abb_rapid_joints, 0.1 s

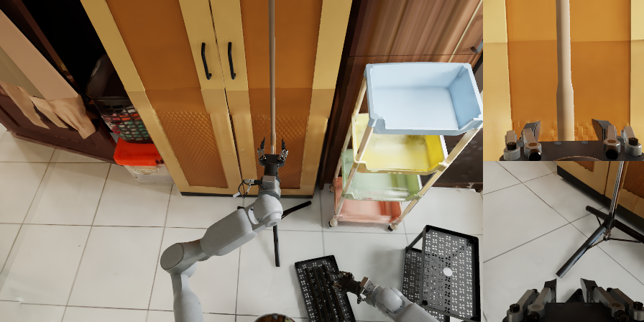R joints 11 3 -79 113 57 -2 -18, 400 -210 337, 45 65 -62, 82 -57 0, 28. L joints -22 -69 35 -89 -81 23 -62, 760 18 826, 100 -4 0, -4 -100 0, 63. Camera -6 -2 1839, 55 11 -83, 7 -99 -9
T_ROB_R: MoveAbsJ [10.9,3.5,-78.7,113.2,56.6,-2.5,-17.6], vmax, fine, tool0;
T_ROB_R: g_MoveTo 28.2;
T_ROB_L: MoveAbsJ [-22.5,-68.7,34.6,-88.5,-80.9,23.0,-61.5], vmax, fine, tool0;
T_ROB_L: g_MoveTo 62.8;

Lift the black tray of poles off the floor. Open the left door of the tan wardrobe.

T_ROB_R: g_MoveTo 28.8;
T_ROB_L: MoveAbsJ [-21.0,-65.7,33.3,-97.8,-83.1,24.4,-67.1], vmax, fine, tool0;
T_ROB_L: g_MoveTo 48.2;
